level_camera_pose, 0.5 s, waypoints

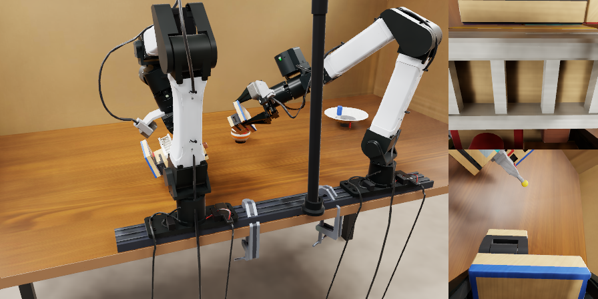R 48 353 1063, -89 45 2, -35 -72 60, 64. L -98 382 944, 35 94 6, -28 5 96, 63. Camera 517, 0 40 92, 100 1 0
R512588516411545502465428560064 L475595486535594506472505596063

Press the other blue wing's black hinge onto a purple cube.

R507588502409540485458413525023 L475595486534594506472504596023
